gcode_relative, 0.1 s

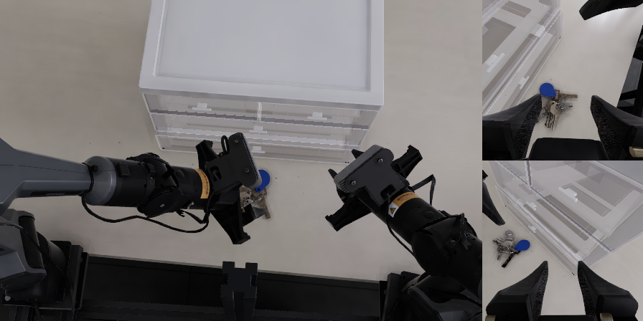R 182 -162 124, 64 47 -61, 69 -71 18, 40. L 137 -17 94, 25 -57 -79, -90 -43 3, 65. Camera -131 -27 978, 34 3 -94, 9 -100 0

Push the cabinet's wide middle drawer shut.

T2 G91 G1 X0.0 Y0.0 Z0.0 A0.0 B0.0 C0.0 S65.0
